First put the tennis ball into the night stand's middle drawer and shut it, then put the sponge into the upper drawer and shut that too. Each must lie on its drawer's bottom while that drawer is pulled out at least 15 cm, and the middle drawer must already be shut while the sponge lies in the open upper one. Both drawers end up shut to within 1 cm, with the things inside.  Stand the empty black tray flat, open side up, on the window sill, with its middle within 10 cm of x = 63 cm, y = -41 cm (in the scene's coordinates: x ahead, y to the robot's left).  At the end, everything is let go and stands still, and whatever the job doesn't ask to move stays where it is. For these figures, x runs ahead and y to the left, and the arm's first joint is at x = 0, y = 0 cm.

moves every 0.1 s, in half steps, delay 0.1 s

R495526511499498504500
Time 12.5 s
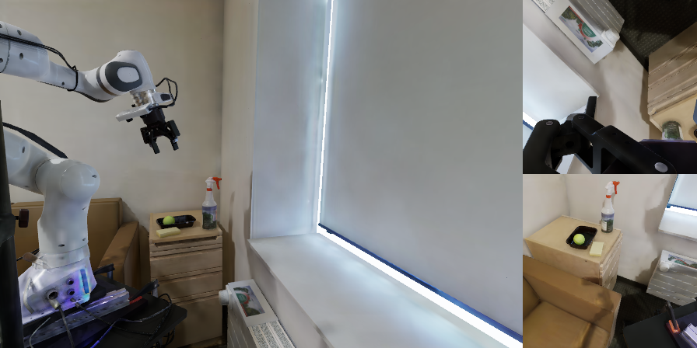C507 R413516492528594519410519540089e335473376

R488550522499496510500
R482574533496492516500
R480586544496492518500
R480592550496490521500
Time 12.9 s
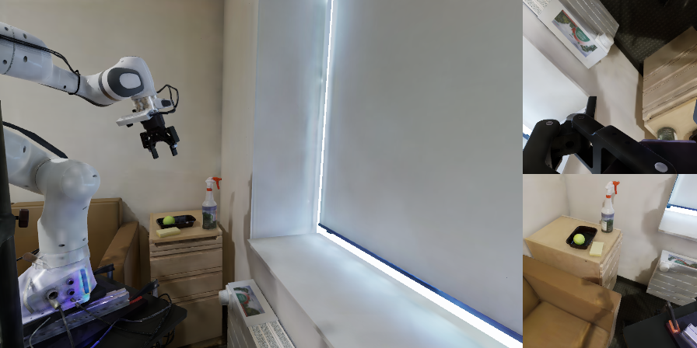C507 R411525494523596518409515537089e338471377

R487570543498492517500
R488568541498492517500
R487570543499492518500
R483580544500490520500
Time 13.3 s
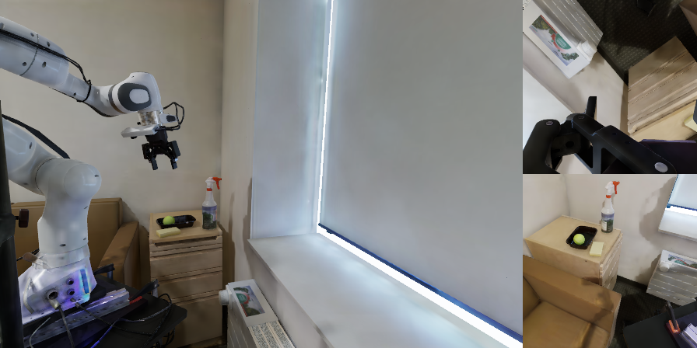C507 R409535498516597516407509535089e342466381

R485568539500492517500
R485570539499492516500
R485574541499490518500
R481582546499490518500
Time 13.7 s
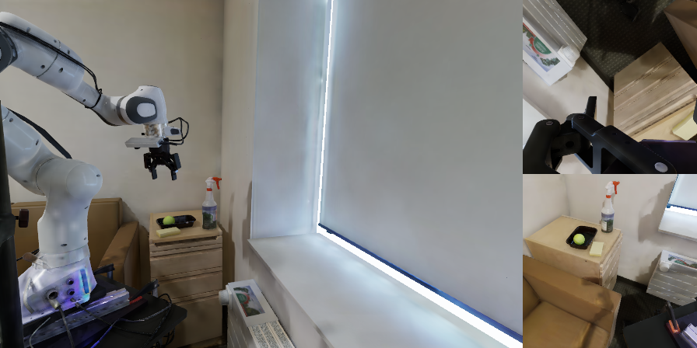C507 R406546503507599515405502532089e348461387

R487570540500492517500
R487572540499492516500
R488576541499492518500
R485584544499490518500
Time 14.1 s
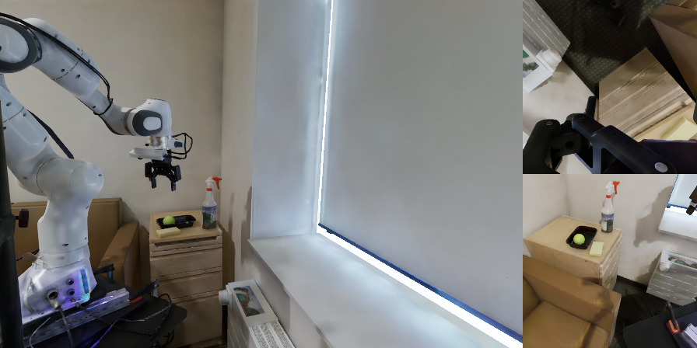C507 R403558508498599514404494529089e355455397

R490570537499492516500
R490574540500492514500
R490578543502492516500
R488584547502492516500
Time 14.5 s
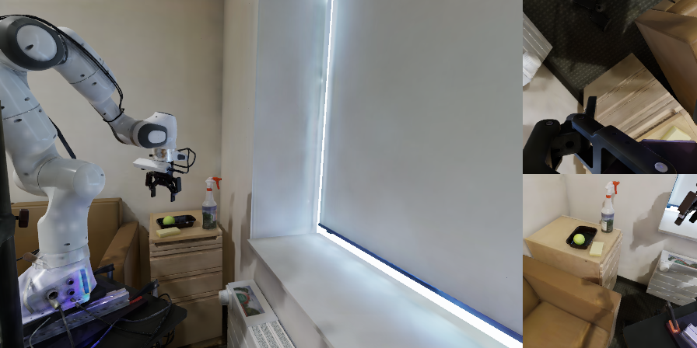C507 R400567512490599513404487526089e361452406

R494570538500492511500
R495574540500492511500
R495576545502492513500
R494584550502492513500
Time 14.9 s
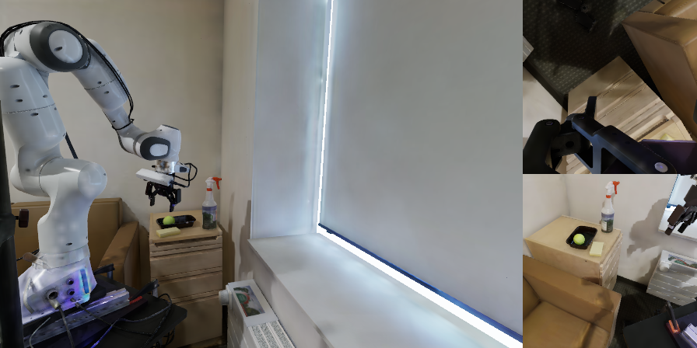C507 R397579516483598513405480523089e366450418

R501570542502492510500
R501576542500492508500
R501580545502492507500
R500588550503492508500
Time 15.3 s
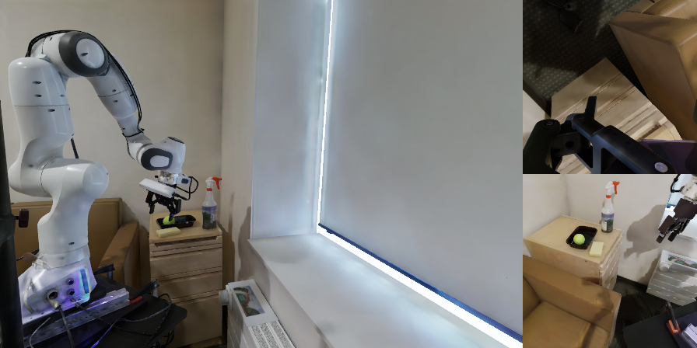C507 R394589520475596513406473519089e370450432

R504576542503492506500
R505580541502492504500
R505584544503492506500
R500590550504492507500
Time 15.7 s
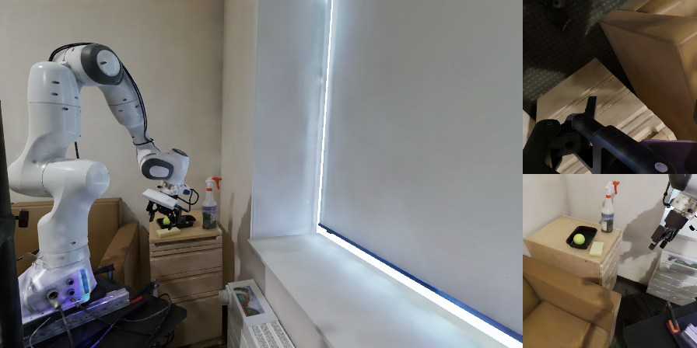C507 R391600525469594513407467516089e370452448

R501578542504492504500
R498582542504490504500
R497586547504490504500
R495592548504492507500
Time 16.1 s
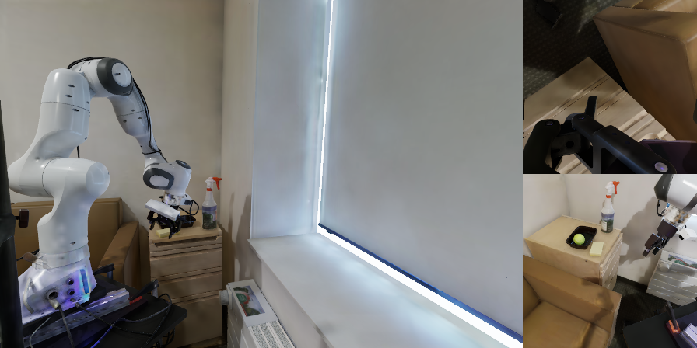C507 R389611529465593513408464512089e370458463

R501578542504494507500
R500582541506494506500
R495584545507494507500
R491588550510492507500
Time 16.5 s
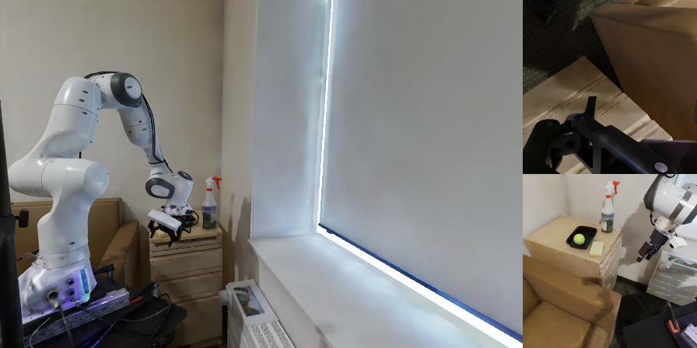C507 R388622533463592513408461509089e372466475

R495574543509494505500
R495580543510496504500
R494584544511496503500
R493590548513496504500
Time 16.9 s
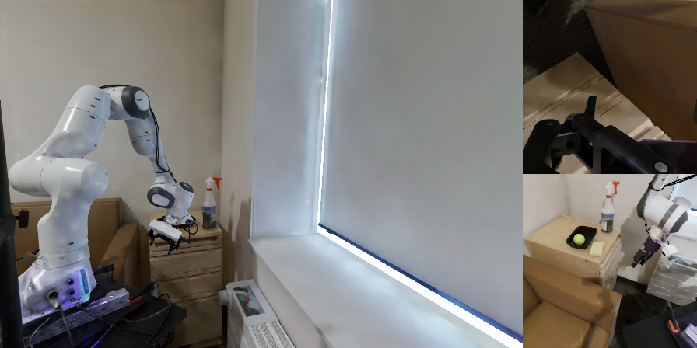C507 R384634538459590515410458505089e375475485

R497578541510496501500
R498582542513498498500
R497586544514500497500
R493592548517500497500
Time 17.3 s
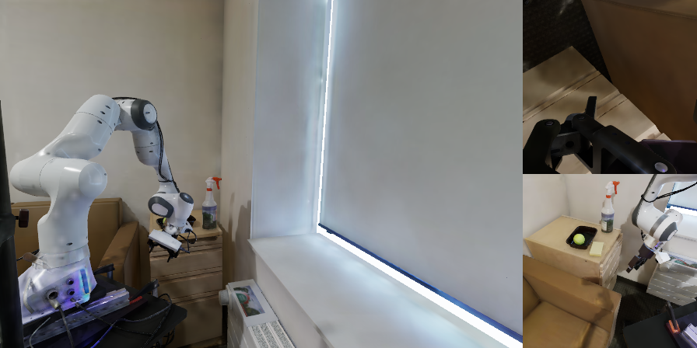C507 R382644542457588518410456502089e377483491

R495578540513500495500
R497582541514500494500
R495586543517502494500
R493592545518502492500
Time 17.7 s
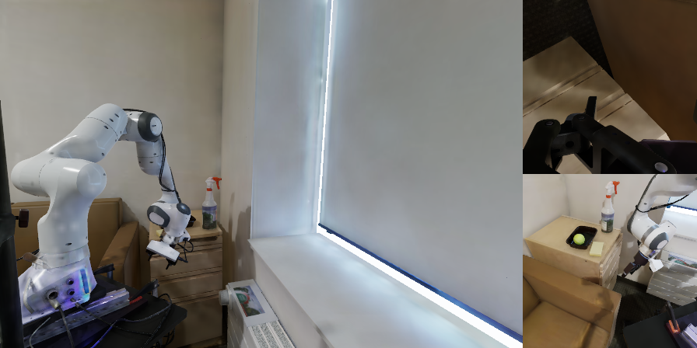C507 R379655547458587523410457499089e379493497

R497578538515502493500
R497582538517504491500
R494586541520504491500
R491592544521506490500
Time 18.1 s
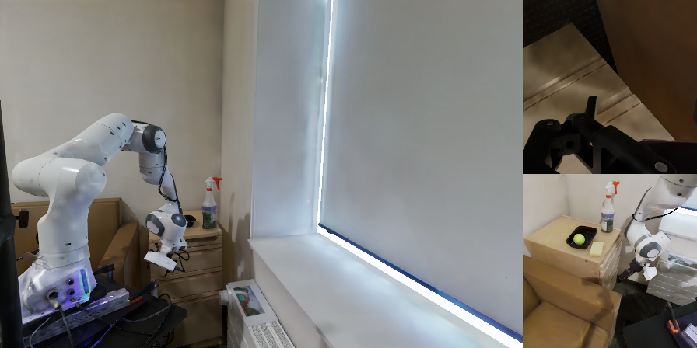C507 R376666551460586531409458497089e381503501

R497580535517504491500
R497584535517506488500
R494586538520506488500
R487592543521506487500
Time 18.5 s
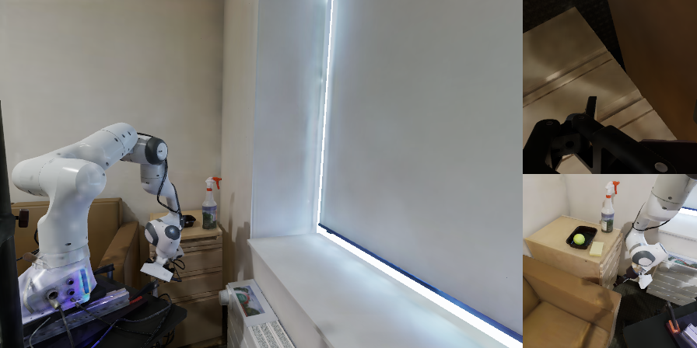C507 R374677555463584540408462496089e381514504

R485578536518504490500
R483582539518504490500
R485584541521504490500
R486592547522504488500
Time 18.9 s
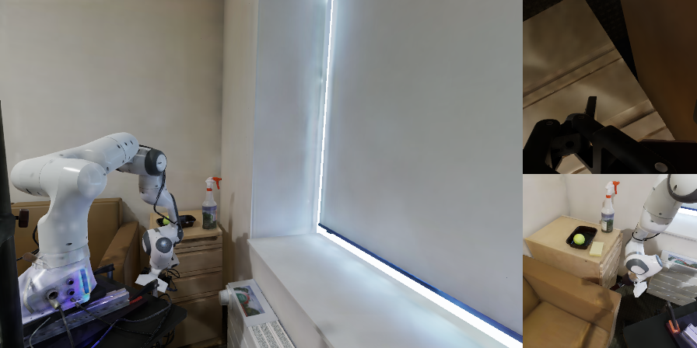C507 R370688559468582548406465497089e378526506

R494572536518502490500
R493572543514502491500
R491572553514502491500e453592497
R496558551513502493500e455576495
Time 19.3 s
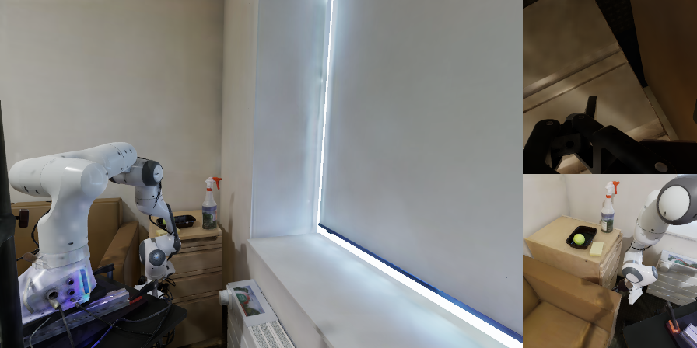C507 R366699564472578555405469497089e373538507

R491556555510500493500
R487554560506500494500
R497548561
R507544556
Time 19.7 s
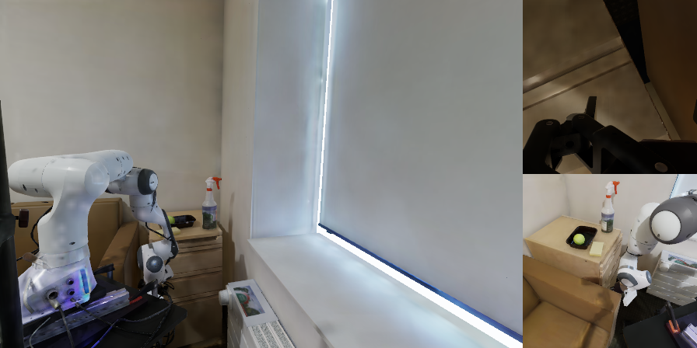C507 R364705570473576558405470494089e369546506

R522534543498504496500
R530524532498504496500
R536518523498504496500
R539512517498504496500
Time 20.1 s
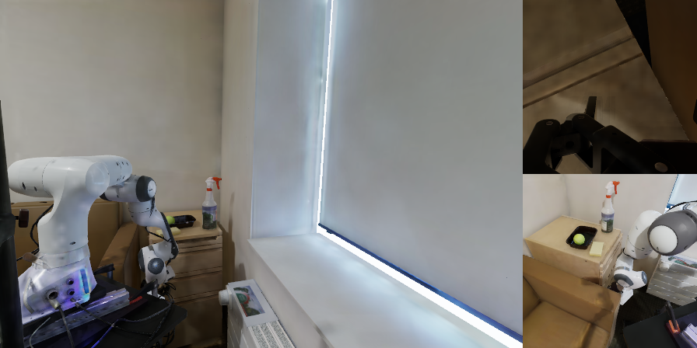C507 R365708576474576560404471496089e368552505

R541506515497506494500
R546500513497506494500
R546498513497506494500
R553496514497508494500
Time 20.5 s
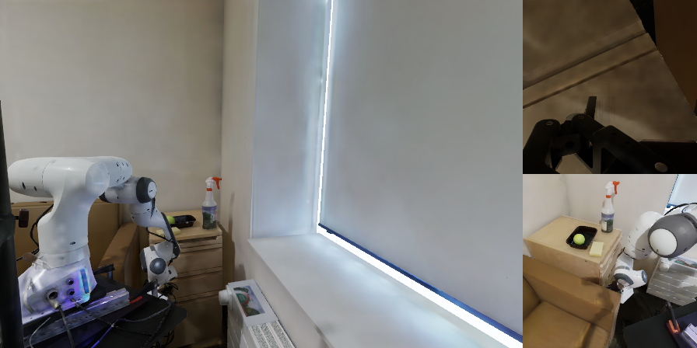C507 R368709577476576561404472496090e368553505

R558494514498508493500
R564492517498510493500
R570490517498510493500
R575488519498512493500
R581486519500512492500
R581486519500512492500
R581486519500512492500
R581486519500512492500
R581486519500512492500
R581486519500512492500
R581486519500512492500
R581486519500512492500
R581486519500512492500
R581486519500512492500
R586488508500512492500
R593488495500512492500
R599488481500512492500
R604488466500512492500
R611488451500512492500
R616488439498512490500
R620486429498512490500
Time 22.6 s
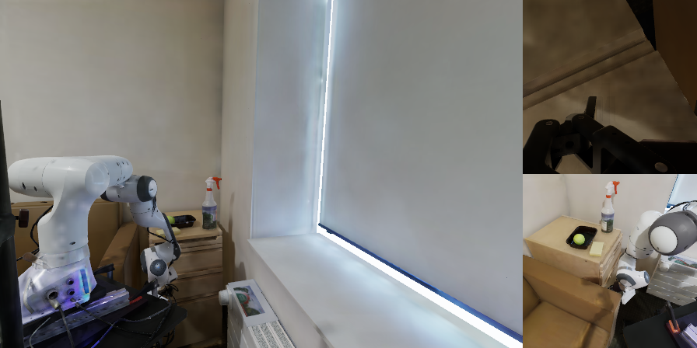C507 R369709573475576561404471497090e369552505

R624486422500512489500
R627486419500510489500
R628486418500510489500
R628486418500512489500e534468502
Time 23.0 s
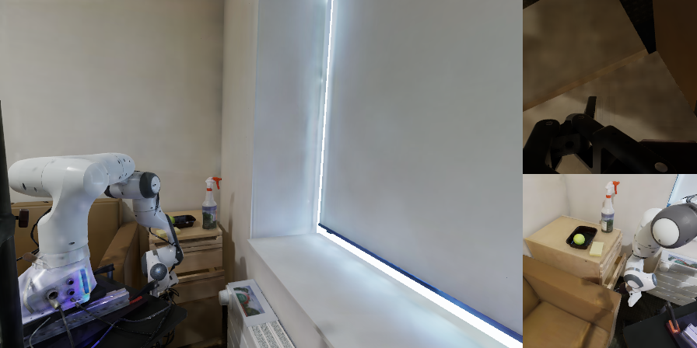C507 R374709561475576560404471497090e372548506

R630484419500512489500e530472501
R628484421501512487500
R630484425500512486500
R619484448500512486500
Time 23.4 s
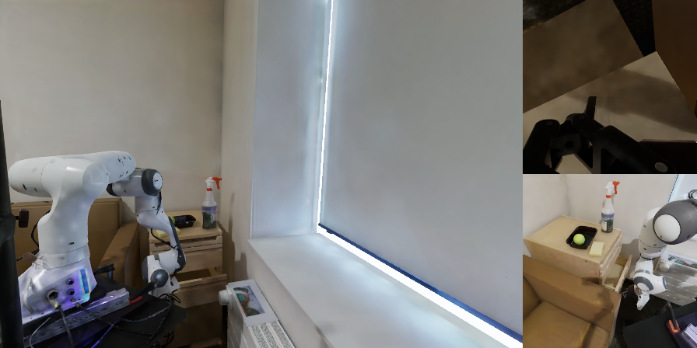C507 R378709551474576560405470497090e374546506

R618484455502512486500
R614482462502512486500e520488500
R614482465504512487500e518490498
R610482475504512487500
